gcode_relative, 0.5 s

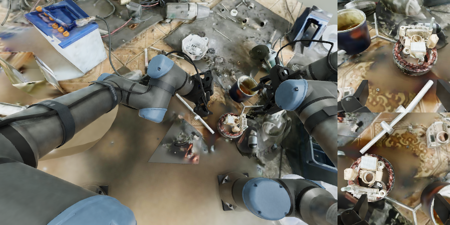R 346 -381 177, 4 36 -93, 99 -14 -1, 87. L 354 -210 148, -13 -72 -68, -99 17 1, 88. Camera 105 28 757, 34 -9 -94, -8 -99 7

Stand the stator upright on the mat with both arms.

T1 G91 G1 X-53.1 Y5.8 Z-37.0 A-0.3 B0.0 C-3.5 S87.2
T2 G91 G1 X-38.6 Y-38.5 Z-26.2 A-2.0 B-0.3 C-2.0 S87.4
